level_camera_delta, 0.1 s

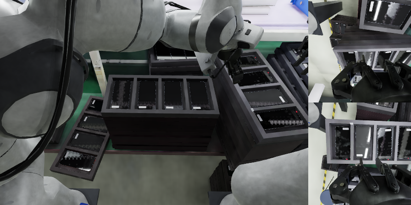R 535 486 544, -25 97 -3, -17 -1 99, 42. L 282 491 504, 40 92 3, -10 1 99, 42. Camera 991, 0 79 62, 100 0 0

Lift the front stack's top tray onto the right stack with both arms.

R511512495499503496499 L464514495501495503499
